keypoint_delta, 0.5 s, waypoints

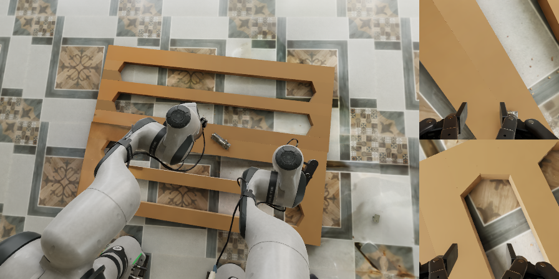R 261 913 -8, 24 97 -8, -51 5 -86, 68. L -112 898 131, 2 100 0, 64 -2 77, 48. Camera 1003, -6 99 12, 100 6 0

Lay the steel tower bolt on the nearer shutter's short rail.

R644500406521489492542488492 L591519495493500502496498500
